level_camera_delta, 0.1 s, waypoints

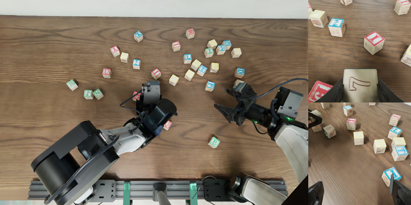R 250 648 237, -68 47 57, 64 0 77, 68. L -1 710 285, -3 50 87, 100 0 3, 30. Camera 787, 2 95 32, 100 -2 0

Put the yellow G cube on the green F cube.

R500500499499501499501 L507508513499504499484
